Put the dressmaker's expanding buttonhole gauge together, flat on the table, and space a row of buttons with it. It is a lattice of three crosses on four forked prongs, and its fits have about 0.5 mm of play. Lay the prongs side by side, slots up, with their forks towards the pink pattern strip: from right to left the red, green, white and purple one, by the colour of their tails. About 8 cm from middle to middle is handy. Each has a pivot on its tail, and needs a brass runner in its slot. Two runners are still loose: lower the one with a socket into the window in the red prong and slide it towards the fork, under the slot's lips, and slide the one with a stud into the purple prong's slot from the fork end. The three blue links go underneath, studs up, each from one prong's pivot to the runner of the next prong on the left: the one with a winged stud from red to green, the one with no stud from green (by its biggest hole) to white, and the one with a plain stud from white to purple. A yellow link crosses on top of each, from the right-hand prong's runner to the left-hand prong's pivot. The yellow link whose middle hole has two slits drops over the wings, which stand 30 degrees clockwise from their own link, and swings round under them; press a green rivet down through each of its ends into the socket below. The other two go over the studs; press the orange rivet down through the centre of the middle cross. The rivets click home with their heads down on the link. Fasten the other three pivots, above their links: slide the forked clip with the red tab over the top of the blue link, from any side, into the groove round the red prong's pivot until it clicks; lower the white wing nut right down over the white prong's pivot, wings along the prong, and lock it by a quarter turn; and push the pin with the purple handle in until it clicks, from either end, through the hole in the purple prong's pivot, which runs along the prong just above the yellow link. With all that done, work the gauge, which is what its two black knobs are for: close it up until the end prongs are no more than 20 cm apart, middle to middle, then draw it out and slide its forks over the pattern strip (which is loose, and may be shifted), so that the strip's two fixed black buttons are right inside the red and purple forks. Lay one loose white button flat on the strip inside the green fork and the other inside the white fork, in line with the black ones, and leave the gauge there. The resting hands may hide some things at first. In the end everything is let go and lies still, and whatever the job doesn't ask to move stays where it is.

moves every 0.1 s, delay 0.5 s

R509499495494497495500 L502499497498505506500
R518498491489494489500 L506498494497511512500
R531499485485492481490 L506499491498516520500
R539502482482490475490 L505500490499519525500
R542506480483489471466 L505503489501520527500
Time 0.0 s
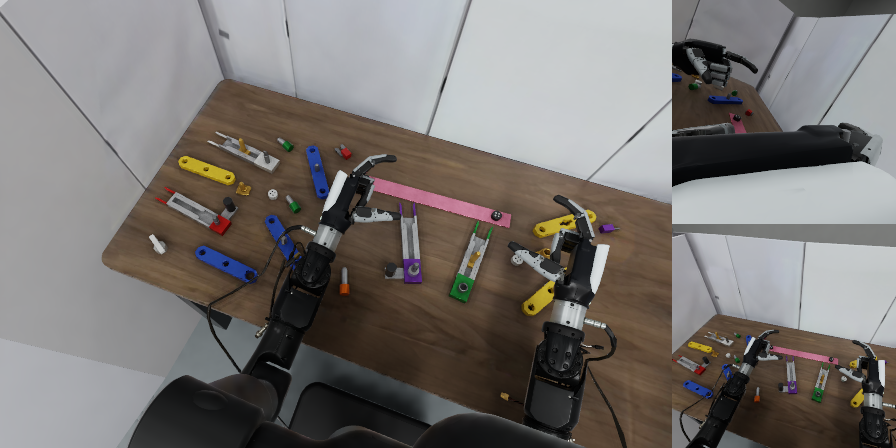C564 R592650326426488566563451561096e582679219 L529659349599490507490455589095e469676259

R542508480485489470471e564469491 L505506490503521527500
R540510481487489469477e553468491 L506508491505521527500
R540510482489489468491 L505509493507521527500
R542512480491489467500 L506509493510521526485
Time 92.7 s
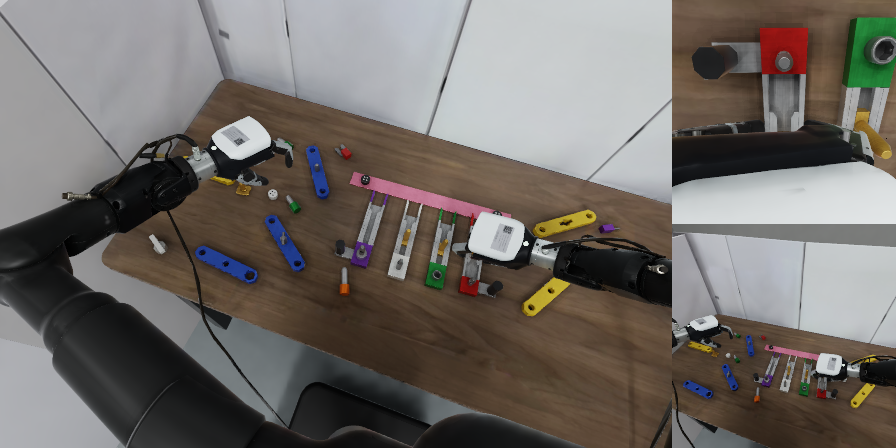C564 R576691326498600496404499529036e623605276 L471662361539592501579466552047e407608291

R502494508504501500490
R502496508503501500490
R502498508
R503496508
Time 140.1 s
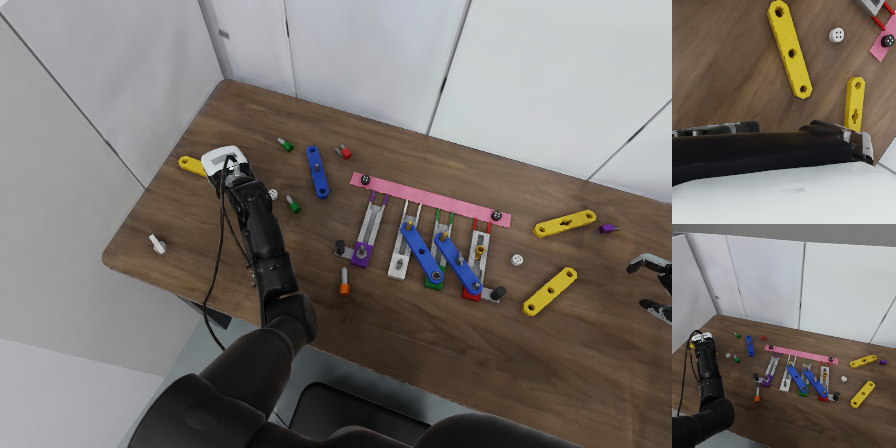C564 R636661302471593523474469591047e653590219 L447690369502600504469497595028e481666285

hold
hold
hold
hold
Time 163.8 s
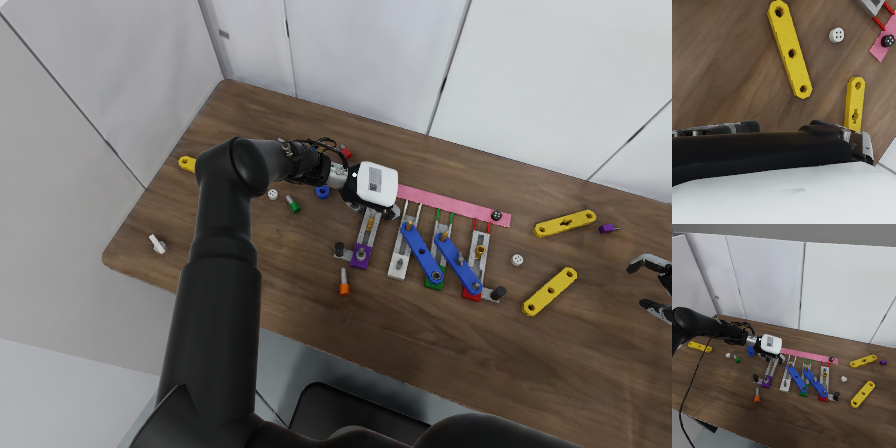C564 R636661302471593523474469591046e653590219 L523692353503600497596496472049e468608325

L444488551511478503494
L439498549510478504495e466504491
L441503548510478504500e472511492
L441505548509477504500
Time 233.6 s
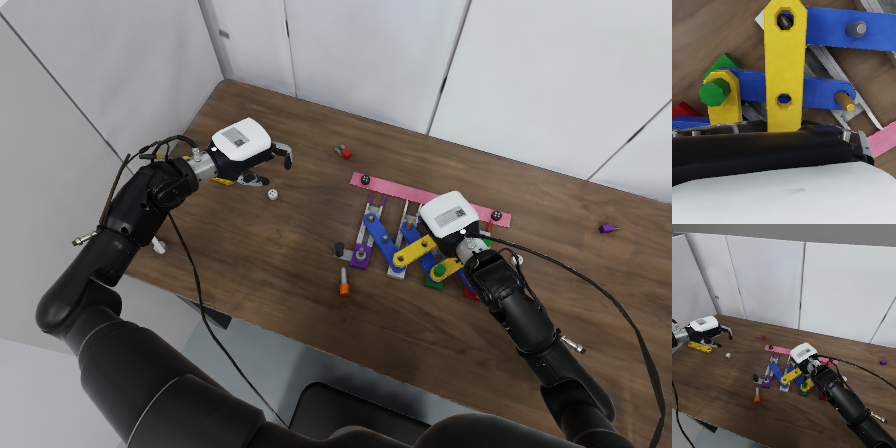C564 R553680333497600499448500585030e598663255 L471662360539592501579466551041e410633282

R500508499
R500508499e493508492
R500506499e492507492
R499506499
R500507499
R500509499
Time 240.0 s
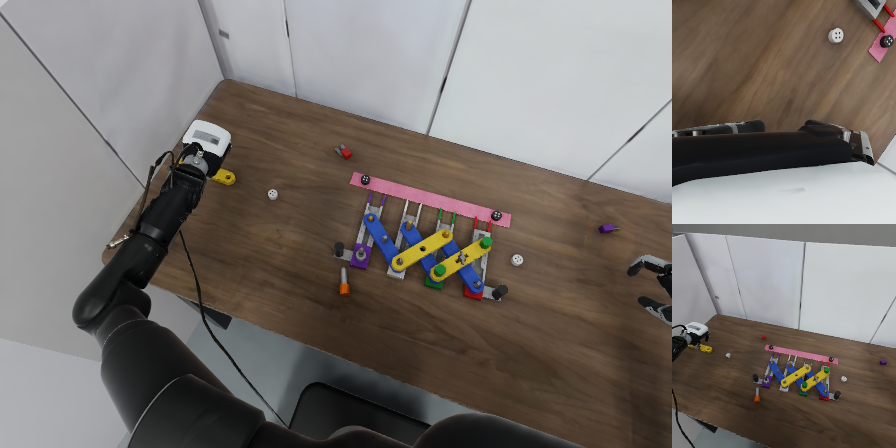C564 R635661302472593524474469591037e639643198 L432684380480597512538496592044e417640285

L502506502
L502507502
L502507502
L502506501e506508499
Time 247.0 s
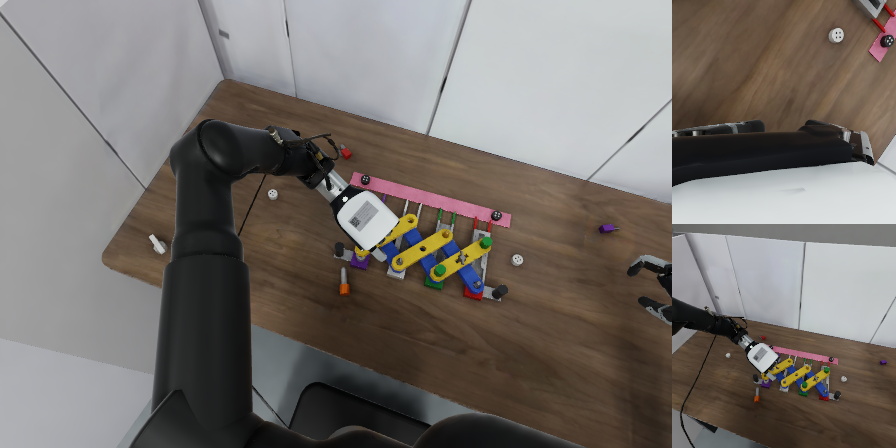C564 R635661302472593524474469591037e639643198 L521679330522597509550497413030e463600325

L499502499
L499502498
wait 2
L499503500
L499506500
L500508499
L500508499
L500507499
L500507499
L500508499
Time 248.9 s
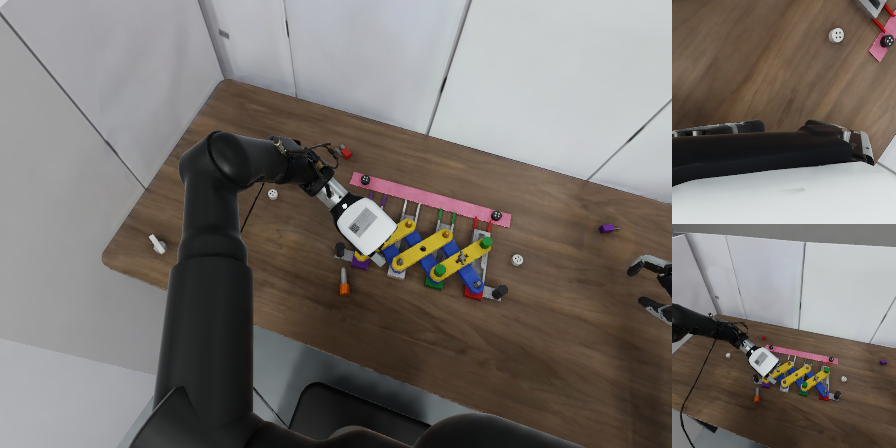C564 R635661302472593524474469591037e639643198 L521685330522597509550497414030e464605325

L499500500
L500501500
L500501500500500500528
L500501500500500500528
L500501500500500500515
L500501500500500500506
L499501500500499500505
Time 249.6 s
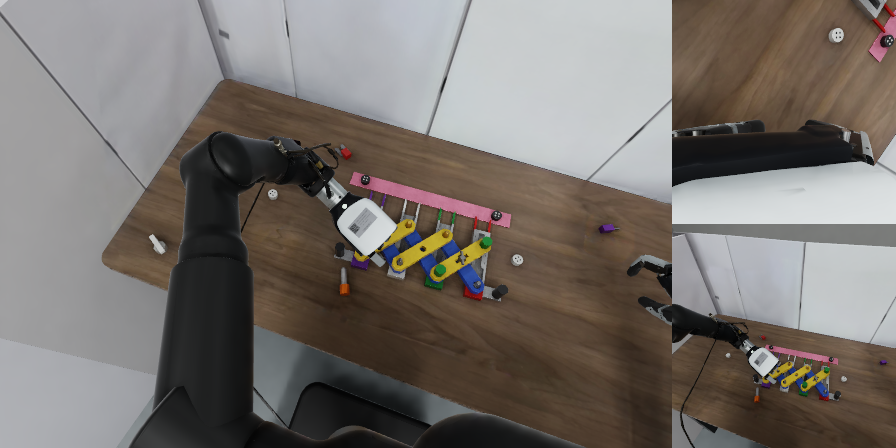C564 R635661302472593524474469591038e639643198 L521686330522597509550497413030e464606325

hold
hold
hold
hold
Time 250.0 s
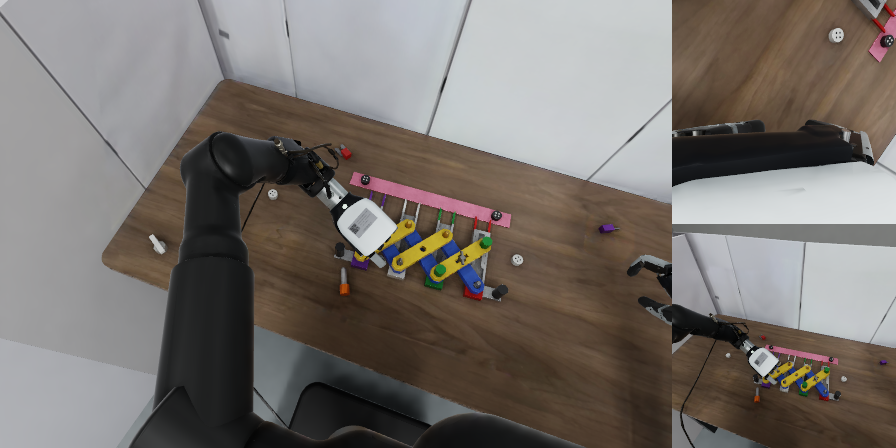C564 R635661302472593524474469591038e639643198 L521686330522597509550497413043e464606325

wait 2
L500495500
L500490501
L498479499502497499500
L497470498503495498500
L489474487506485493500
L483483478509476488500
L475492467509472488496
L472498463509472489500
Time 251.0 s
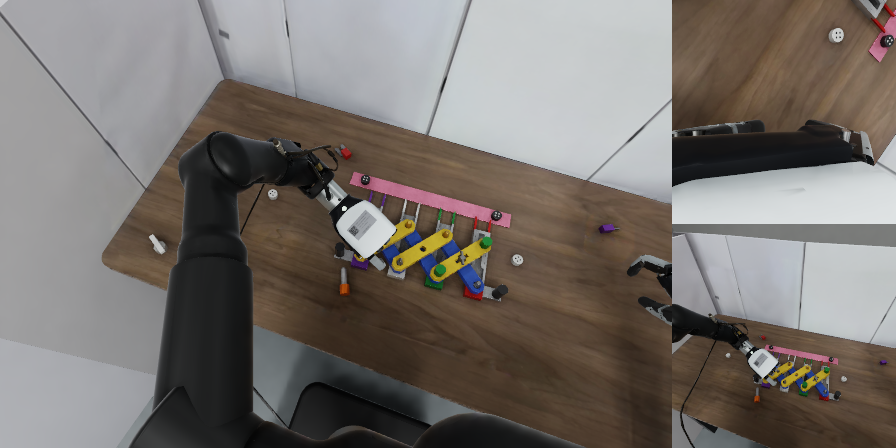C564 R635661302472593524474469591038e639643198 L520685328522597508550496413044e462605325

L475499462510472490491
L477500462510472491492e434556441
L478503461510471492494
L475504463513467493500
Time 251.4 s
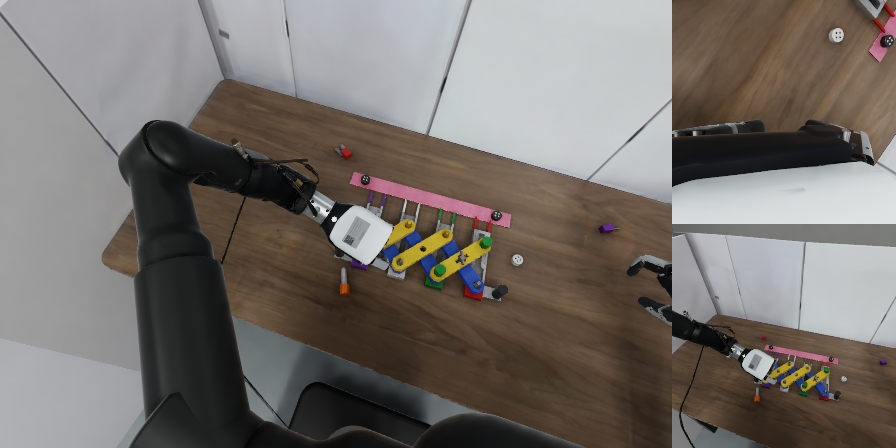C564 R635661302472593524474469591038e639643198 L518677324529592526568500427044e446598321

L471507461516462494500
L468507457518457494500
L468514460516459494500e483592375
L469519463513461495500e493582375
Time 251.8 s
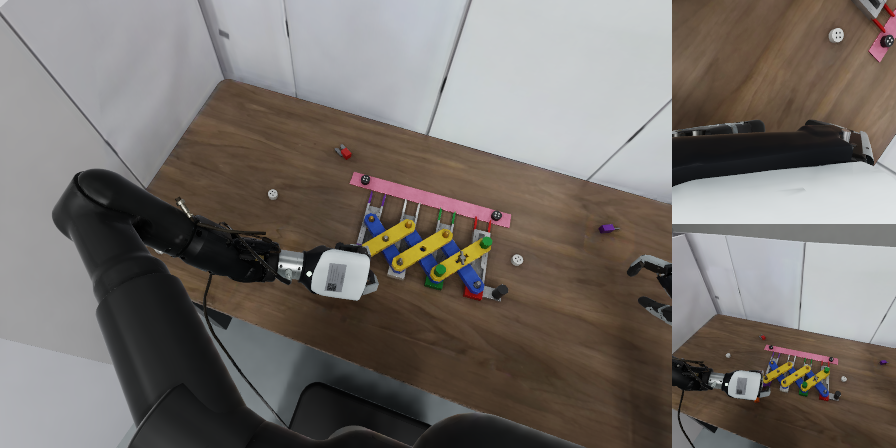C564 R635661302472593524474469591038e639643198 L511676313528581551587500451039e425609308

L473520472508469497500
L478521478502478499500
L489523482495491500500e500520445
L498512494e500510464
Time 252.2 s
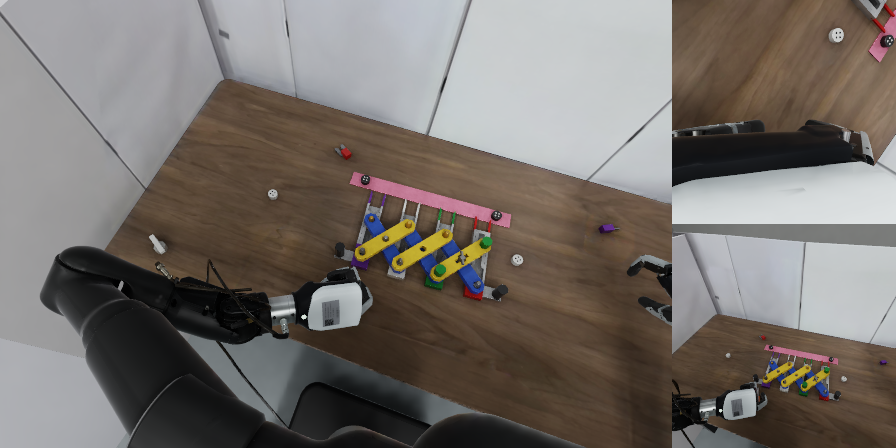C564 R635661302472593524474469591038e639643198 L507678307520571568595502470037e414627292

L497506500
L498506498
L500503499
L501502499
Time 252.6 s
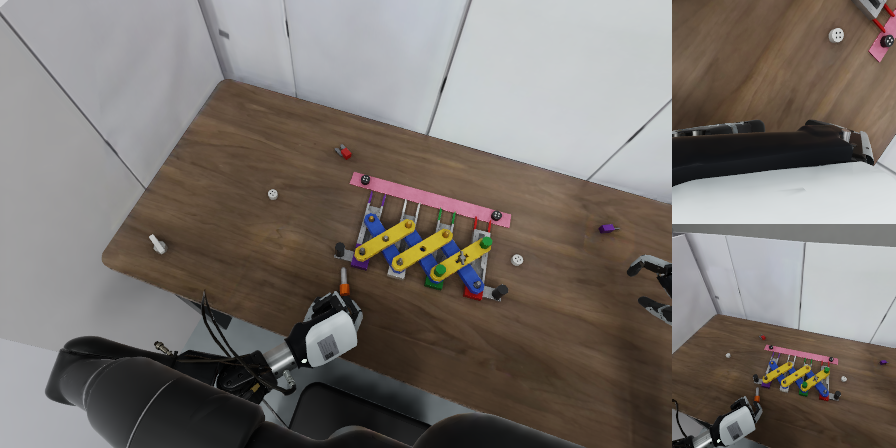C564 R635661302472593524474469591038e639643198 L501683298500562579600498501037e412647264

L501502499
hold
hold
hold
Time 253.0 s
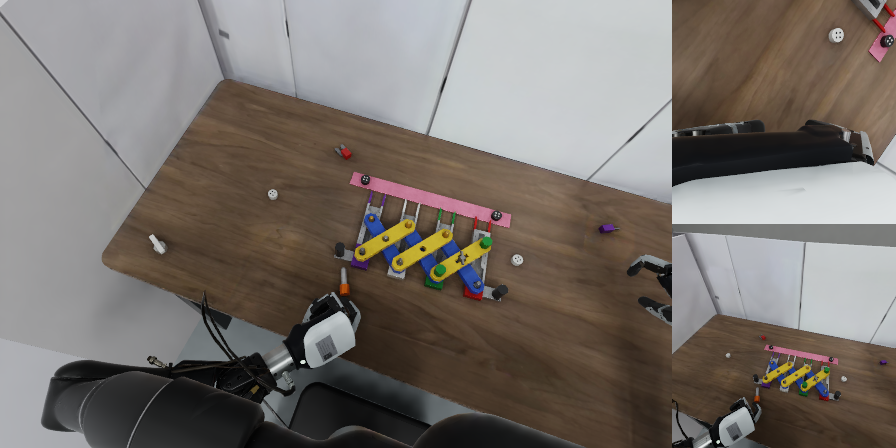C564 R635661302472593524474469591038e639643198 L500684298499562579600497503037e411649256

hold
hold
L508502511
L514504519
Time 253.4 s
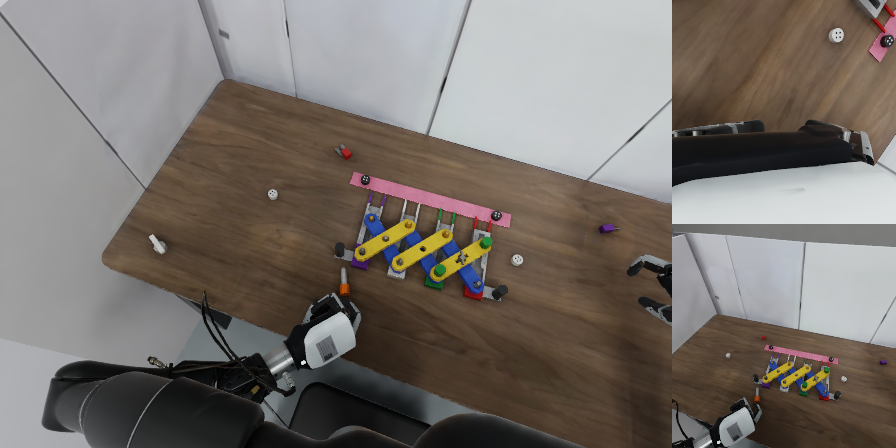C564 R635661302472593524474469591038e639643198 L500685298499562578600498503037e412649257

L514500519e513514499
L513499518e512514492
L510502515
L506504509
L505505506
L505505505e508509486
L503507504e508510481
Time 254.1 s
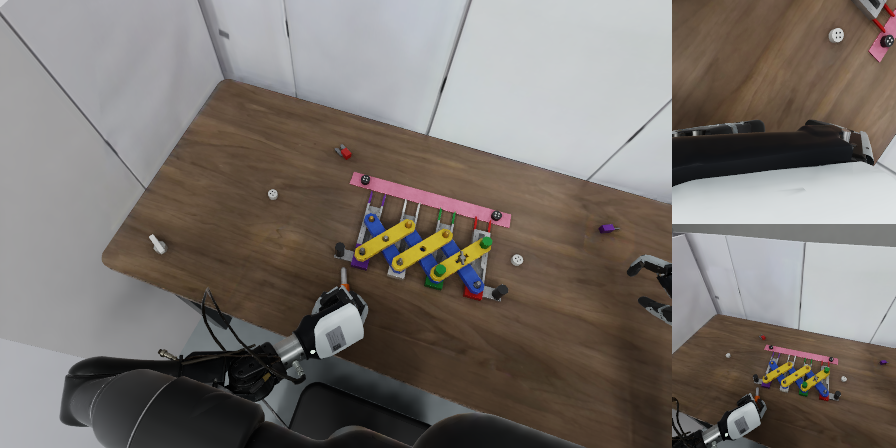C564 R635661302472593524474469591038e639643198 L504686303499562578600499502037e415652258

L500508502
L498508499
L499506500
L500506500e506506485
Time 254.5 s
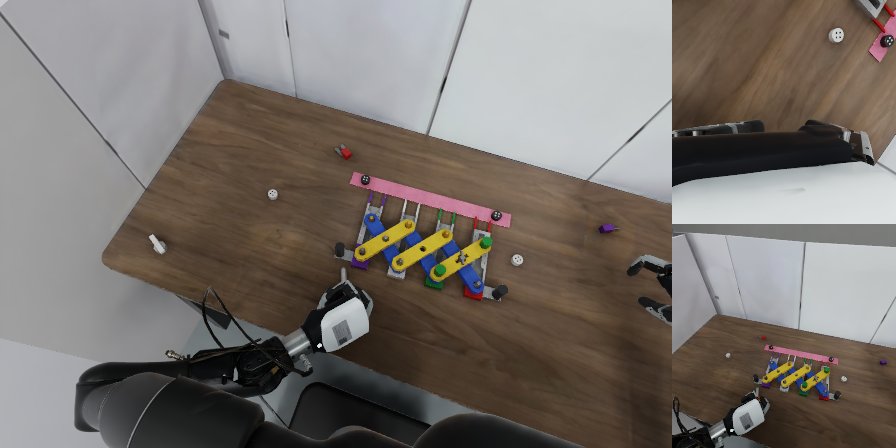C564 R635661302472593524474469591038e639643198 L506688305499563578600499503037e417655257

L500506500e507507483
L499506499
L499505500
L500502500
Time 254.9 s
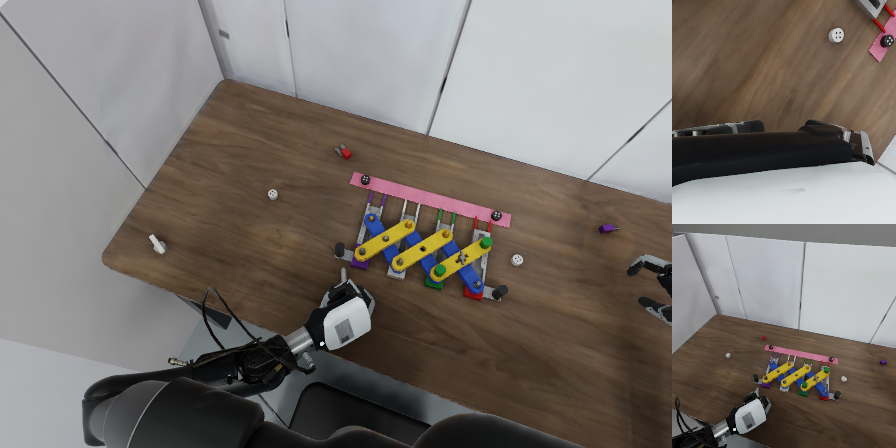C564 R635661302472593524474469591038e639643198 L507691306499562578600499502037e420658252

Le502502494
L500499501501500500474e502502494
L499499501501500500474
L499500500500500500493
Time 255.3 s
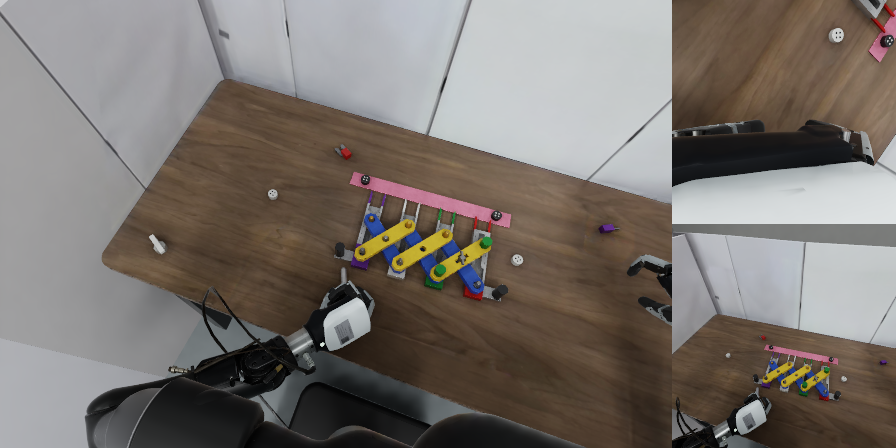C564 R635661302472593524474469591038e639643198 L507693306499563578600498503037e421660248

L500500500500500500494
L500500500500500500494
L499499500500500500494
L499499500
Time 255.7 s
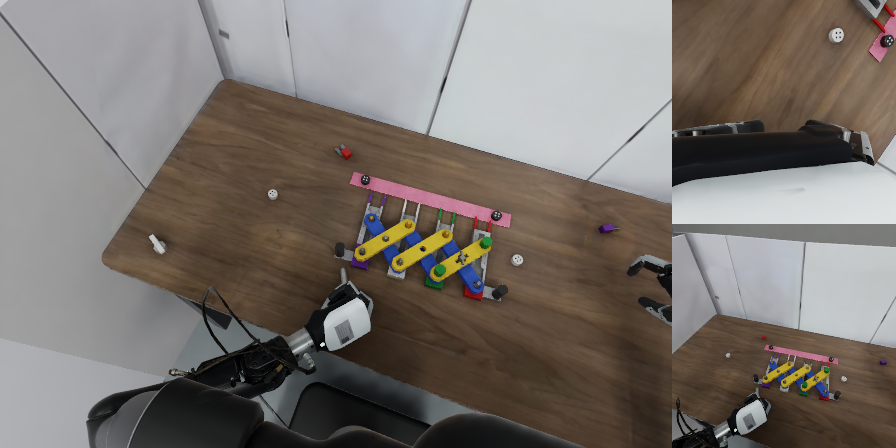C564 R635661302472593524474469591038e639643198 L507693307499562578600498503018e421660246

L500500500
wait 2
L500484501
L500468502
L509451507492499498490
L518445512483499497490
L529447519480500495490
L533455525479500494490
L534468528477498494490
L535473530477497494490
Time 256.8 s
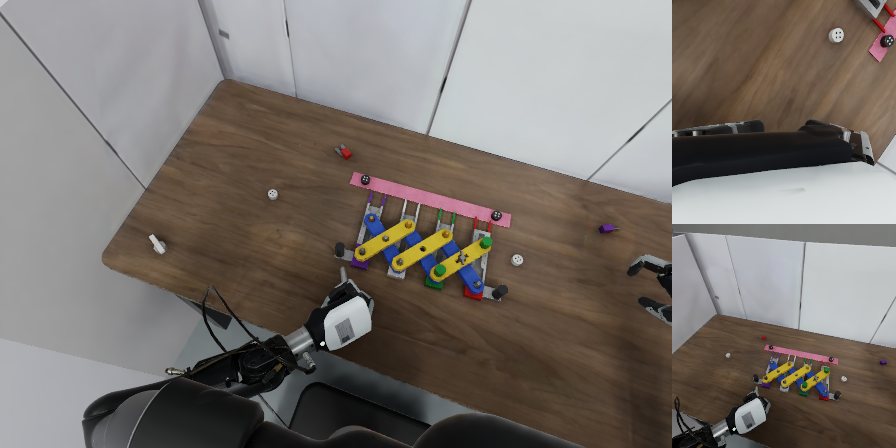C564 R635661302472593524474469591038e639643198 L507688306498567575600500503019e421660249

L535479530476497494490e535483568
L533483531475497495490e531478560
L531484531474496495490
L531483530473496495490
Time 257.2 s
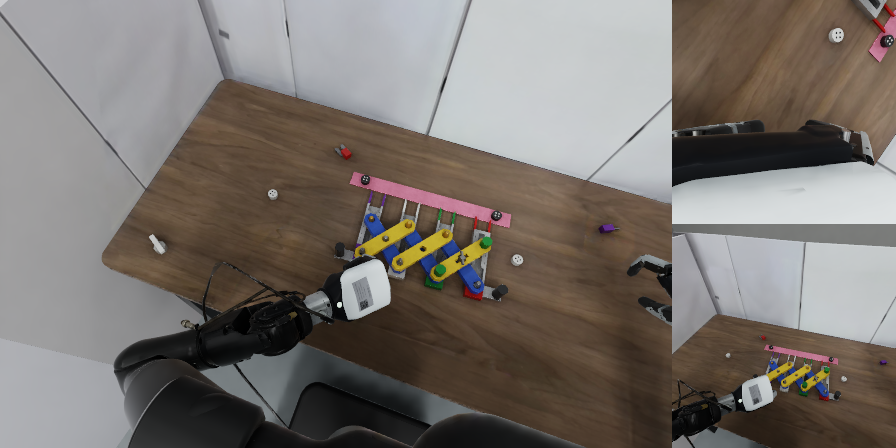C564 R635661302472593524474469591038e639643198 L514678308497588548600500506019e427660266

L532483528473496494490
L533483527473496494490e529476536
L532486525472496494490e529476532
L531489526472496495490
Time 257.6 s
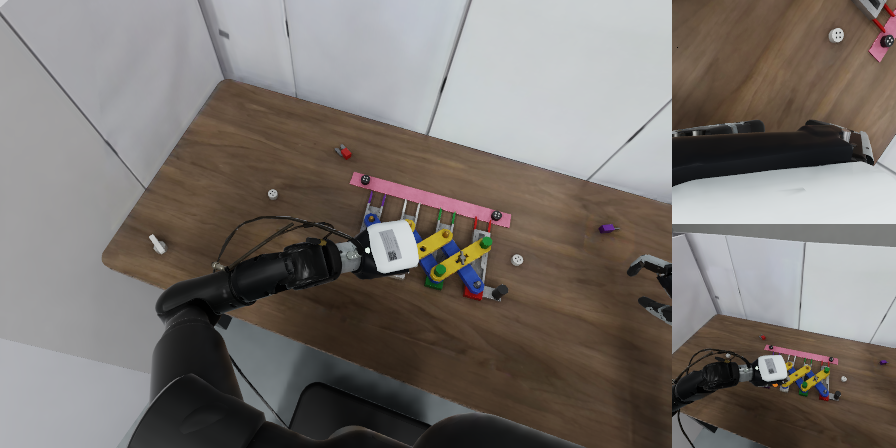C564 R635661302472593524474469591038e639643198 L527672315502600504600498508019e442655291

L525496522479497496490
L520500514485498496490
L511504506492499498490e508493507
L504507502e500494505
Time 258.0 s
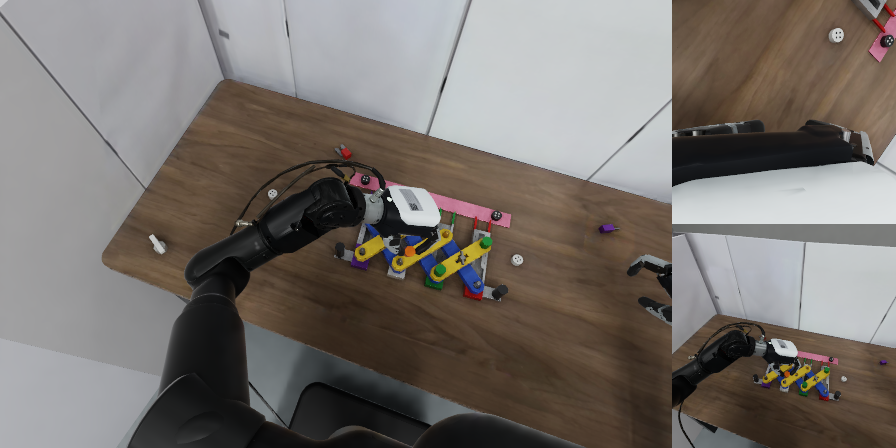C564 R635661302472593524474469591038e639643198 L537668321507595468599497513019e452650302

L500507501
L498505502
L500502501
hold
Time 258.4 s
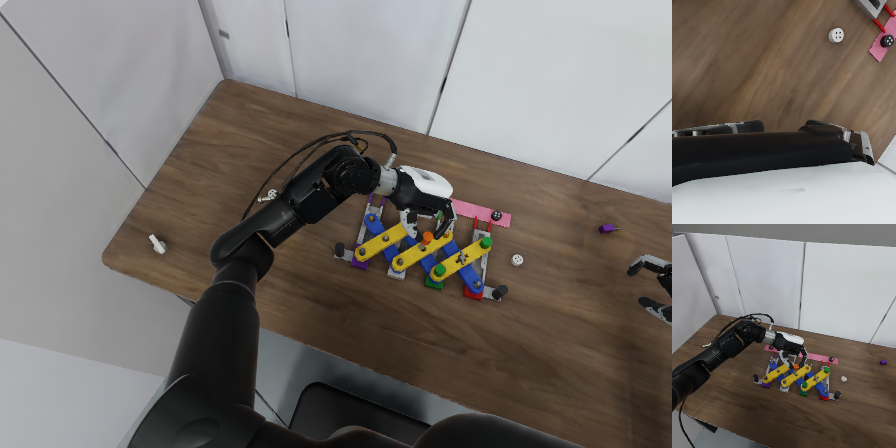C564 R635661302472593524474469591038e639643198 L547668328514579440598497519019e462645309

hold
hold
L501500501
L501502502500500499490
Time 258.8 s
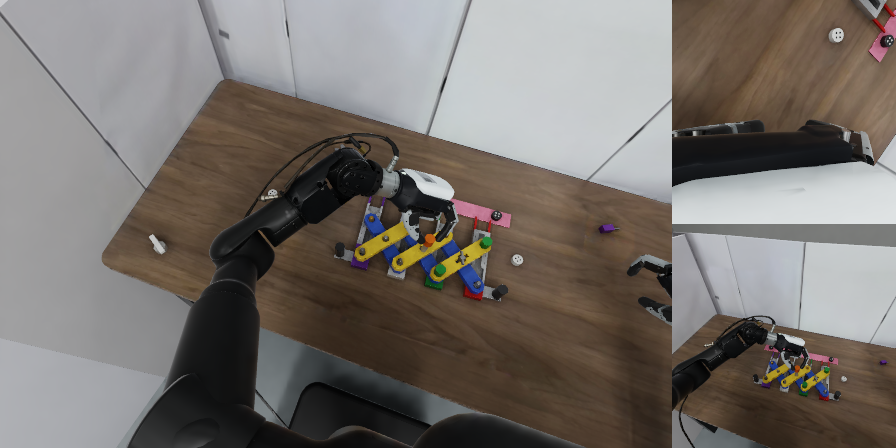C564 R635661302472593524474469591038e639643198 L548670328514578439598497519019e463644309

L500503502501500498490
L500503502501500497490
L500502501
L499502501
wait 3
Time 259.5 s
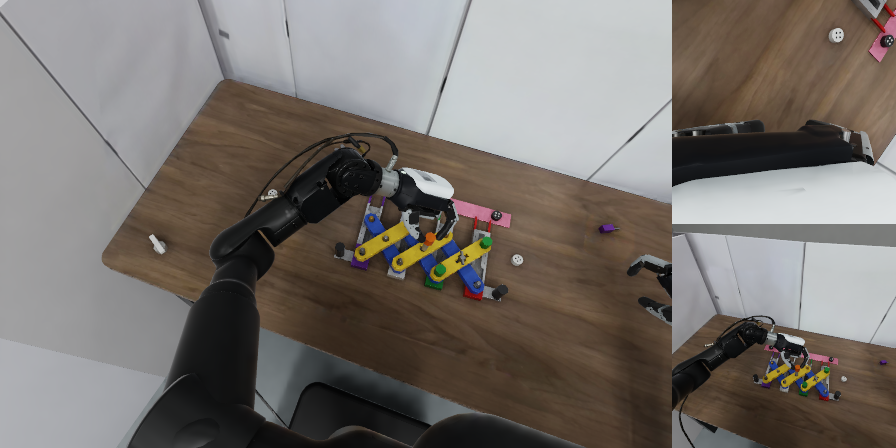C564 R635661302472593524474469591038e639643198 L548670329516578440598494518019e463644309

L498501501
L497502501500500499490
L498503501
L500504500
L500505500
L500505500
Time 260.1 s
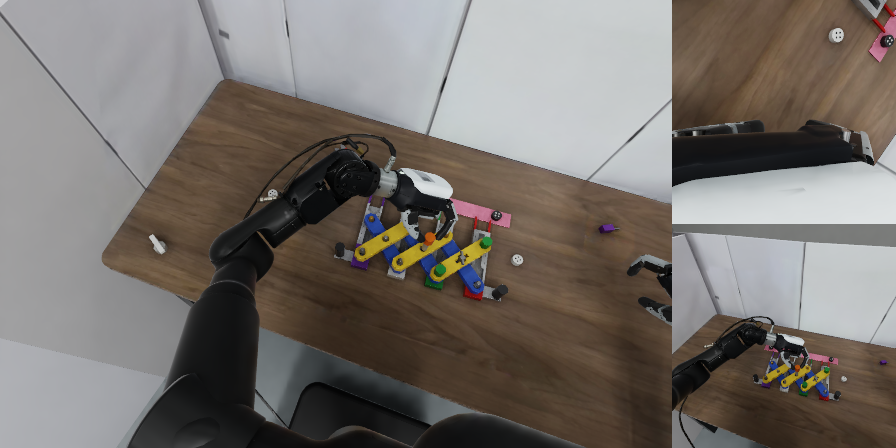C564 R635661302472593524474469591038e639643198 L548670329517578440598493518019e462645309

L500504500
L500502499
hold
hold
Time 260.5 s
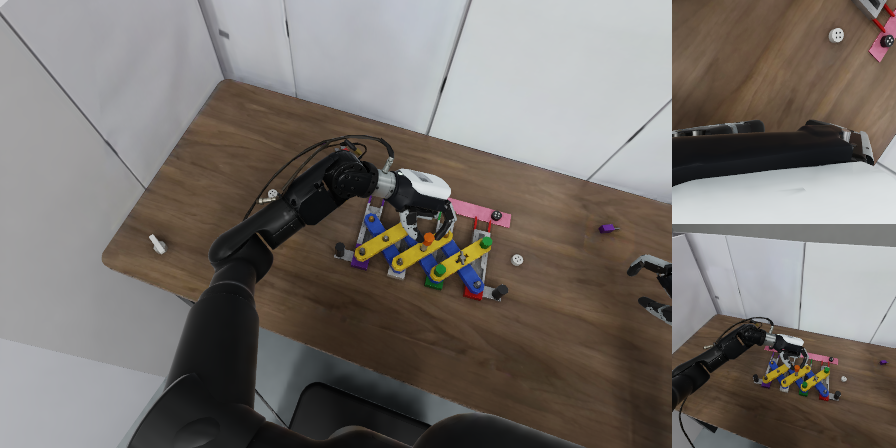C564 R635661302472593524474469591038e639643198 L548671329518578440598492518019e462645308

L501500499
L501498499
L502499500
L502499501
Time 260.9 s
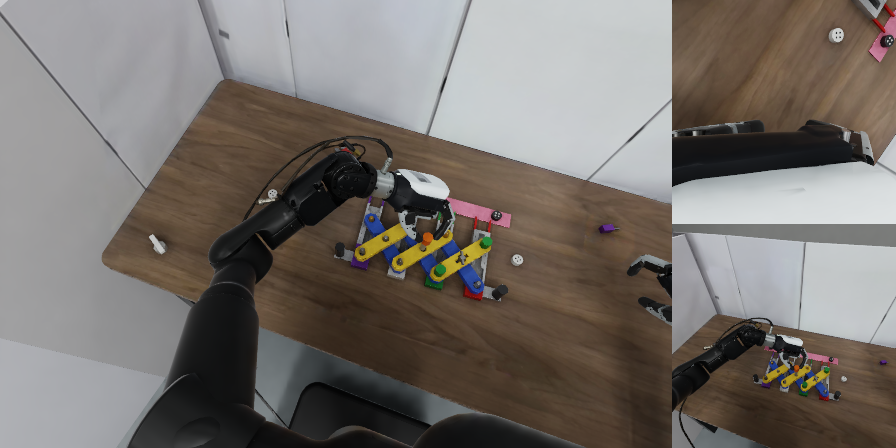C564 R635661302472593524474469591038e639643198 L548672330518578440598492519019e462646308

L502500499
L502500497
L500500497
L497500497
L499500500
L501499501
L501500501e497495503
L499501500e496495503
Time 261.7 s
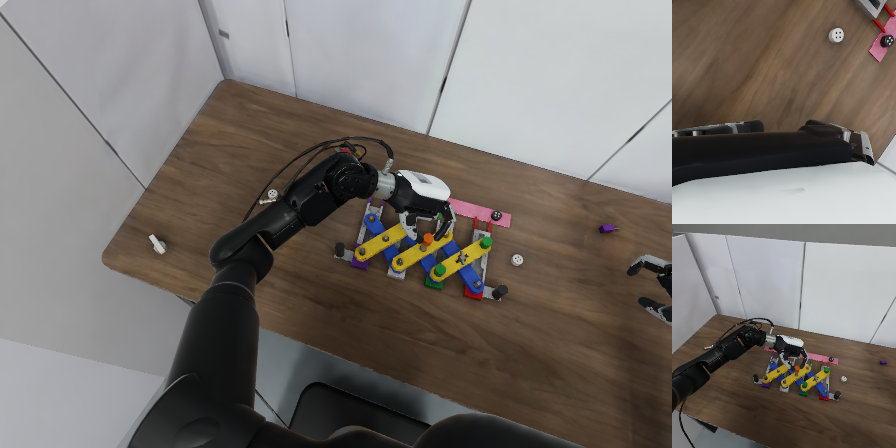C564 R635661302472593524474469591038e639643198 L548672329517578440598492518019e462646308

L498502499
hold
hold
hold
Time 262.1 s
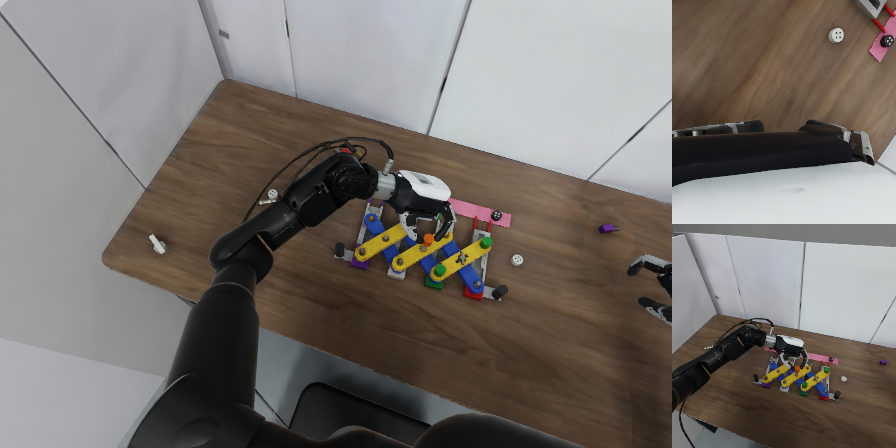C564 R635661302472593524474469591038e639643198 L548672329518578440598492518019e462646308

hold
hold
L500502499
L500504499
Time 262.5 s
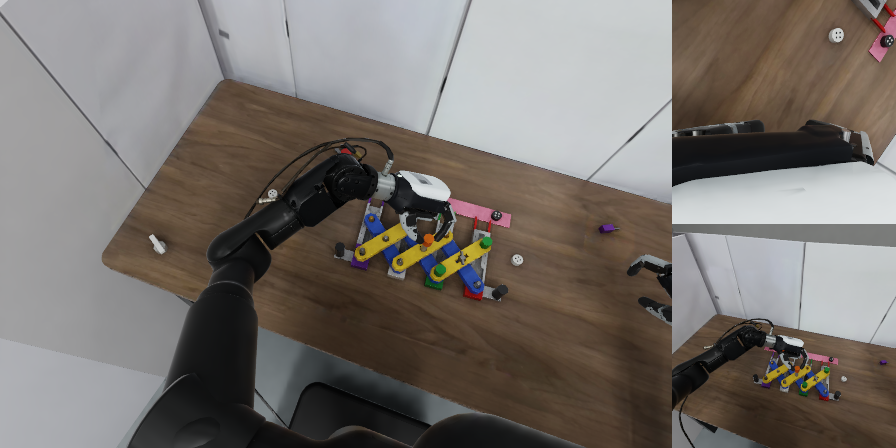C564 R635661302472593524474469591038e639643198 L548673329518578440598492518019e461645309

L500506500
L500506501500500499490
L499507501
L499509500
L499507500
L500504500
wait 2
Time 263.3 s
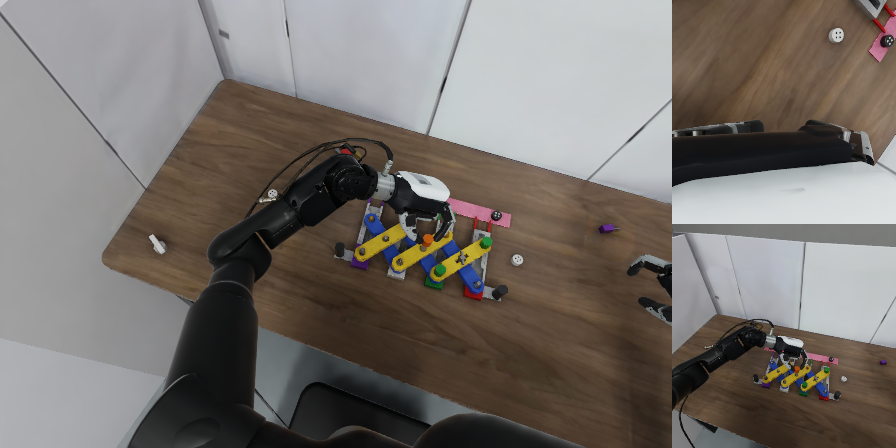C564 R635661302472593524474469591038e639643198 L548674330518578440598492518019e462645309

hold
L500502501500500501490
L501503503498500501490
L498504502499500500490
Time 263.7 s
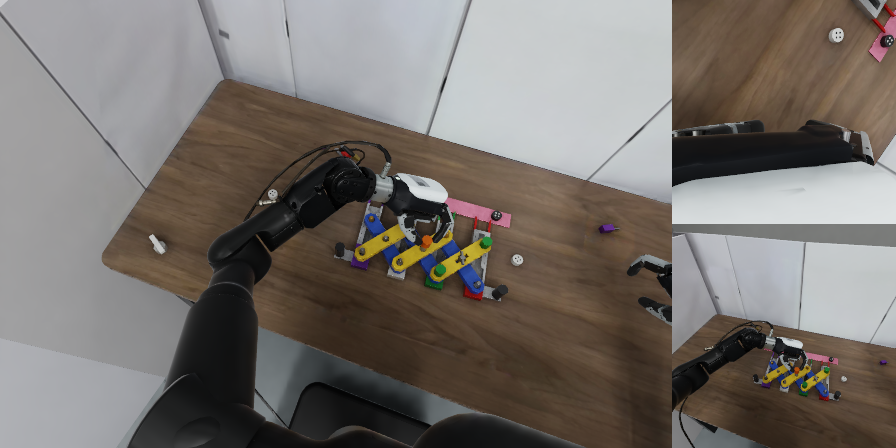C564 R635661302472593524474469591038e639643198 L548675330519577439598491519019e462646308

L495504500501500498490
L496502498503499498490
L498502496503499500490
L502501497502500502490e497496503
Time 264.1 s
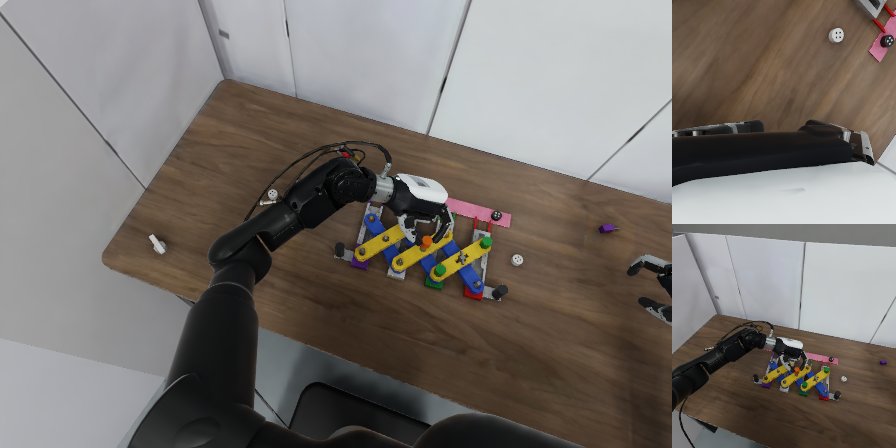C564 R635661302472593524474469591039e639643198 L548676330518577439598492519019e462646308

L504501498500500504490e502492507
L503501501498501503490
L502499502497501502490
L499501501498500500490
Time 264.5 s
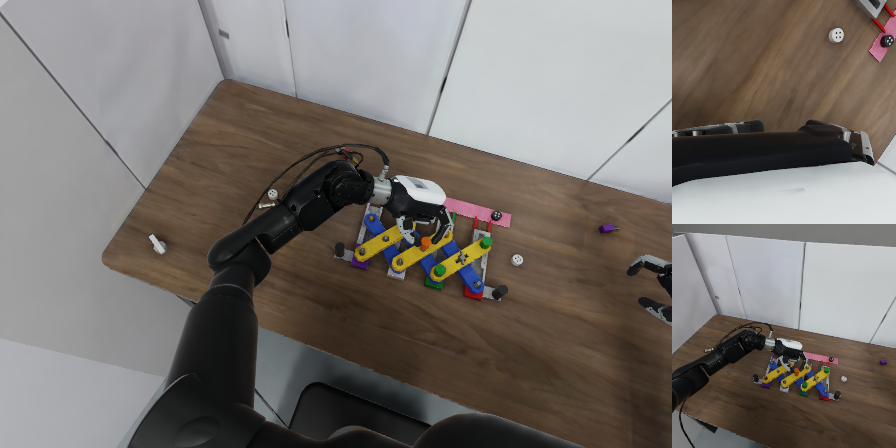C564 R635661302472593524474469591039e639643198 L548677329520578441598489518019e461647307

L496502499501500499490
L497501499
hold
hold
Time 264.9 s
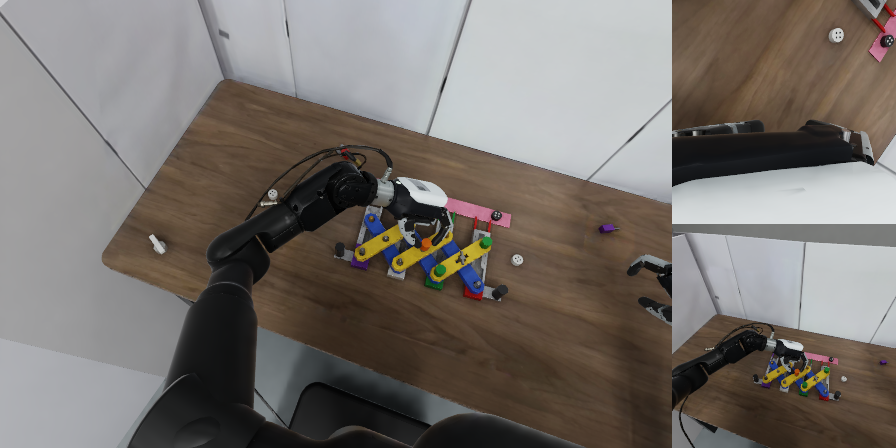C564 R635661302472593524474469591039e639643198 L548678329518578440598493519019e461645308

hold
L500502500
L500504500
L501506500
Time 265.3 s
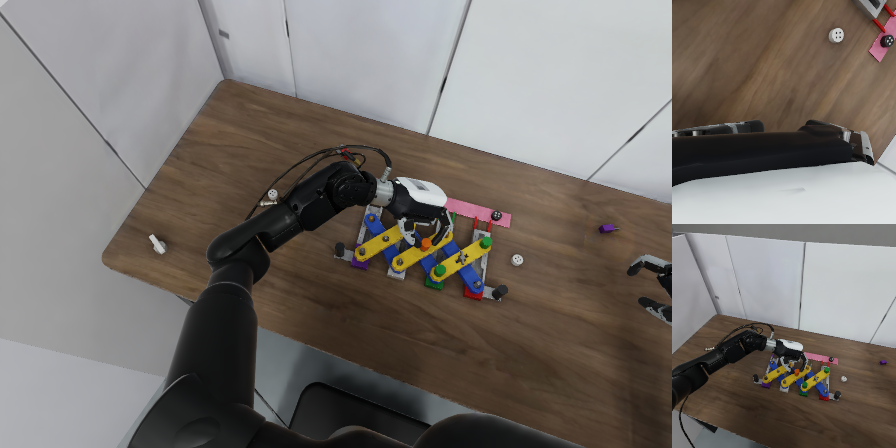C564 R635661302472593524474469591039e639643198 L548678329518578440598492519019e461645308

L500507500
L500507500
L499506500
L499506500
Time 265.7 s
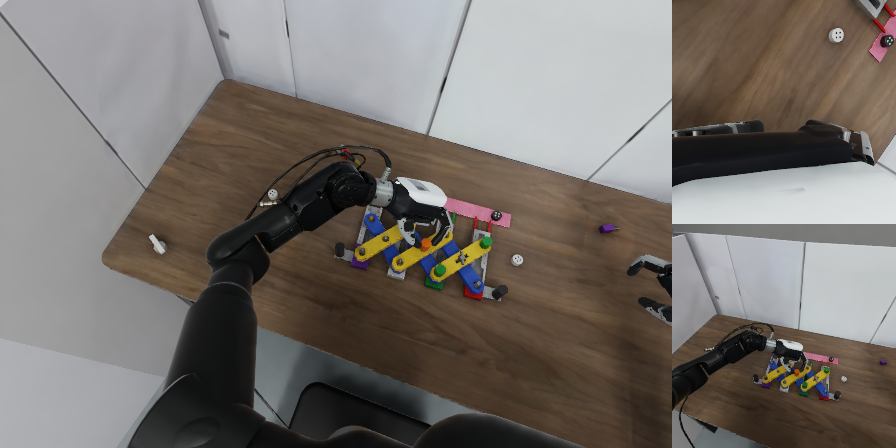C564 R635661302472593524474469591039e639643198 L548678329518578441598491519019e461646308

L499506500e499496503
L499505500e499496503
L499504500
L499503501
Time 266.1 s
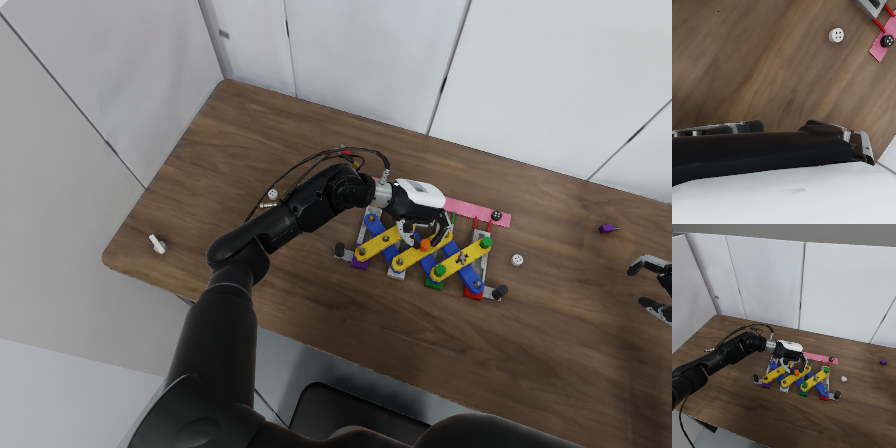C564 R635661302472593524474469591039e639643198 L548680329519578441598491519019e461646308

L500503500
L500502500
L500502500
L499502500
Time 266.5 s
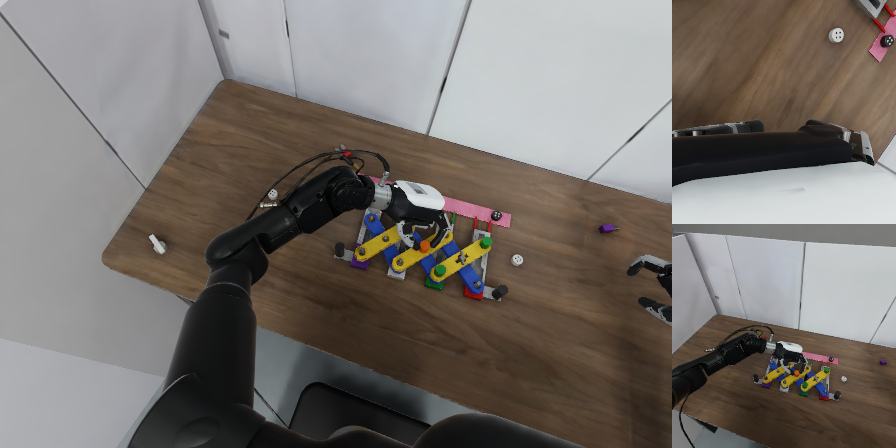C564 R635661302472593524474469591039e639643198 L548681329519578441598490519019e460646308

L499502500
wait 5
L500499501499500500514
L500496501
L500496501500500501530
L500497501501501500524
L502494502501500498514
L503494503501500498505
L503494503501499498505
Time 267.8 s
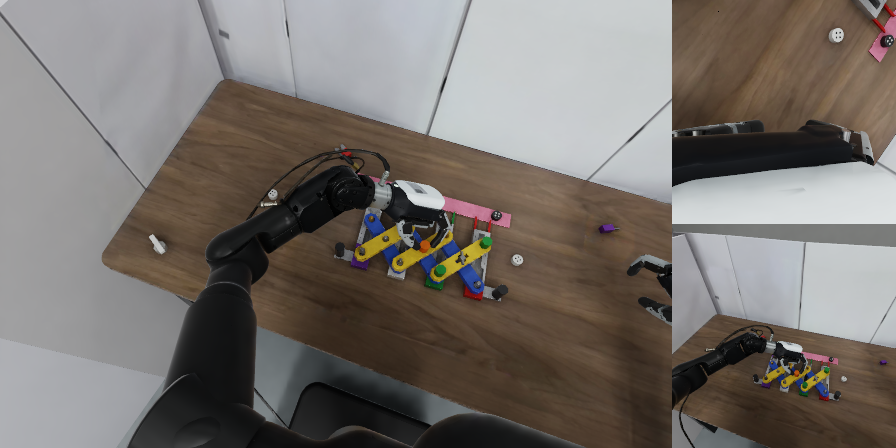C564 R635661302472593524474469591039e639643198 L548681329519578440598491519019e461645308

L503494503501499498505
L502495502
L502496501
L501497500
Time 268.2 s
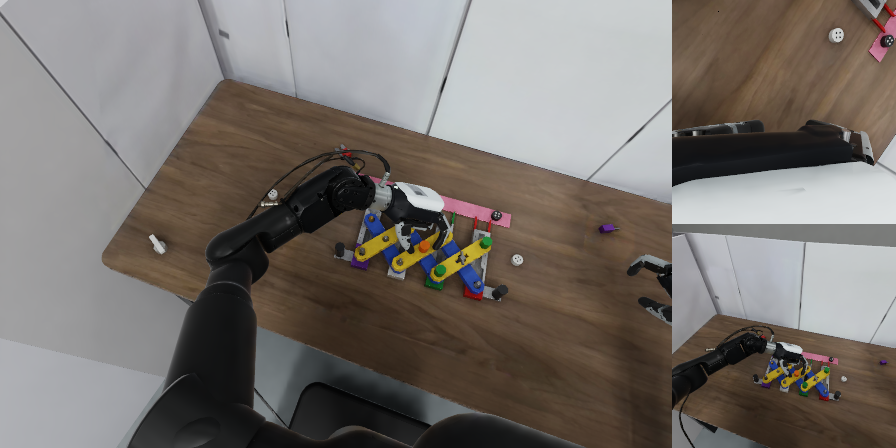C564 R635661302472593524474469591039e639643198 L547682329517578439598493518039e461645308

hold
hold
hold
hold
L500496500
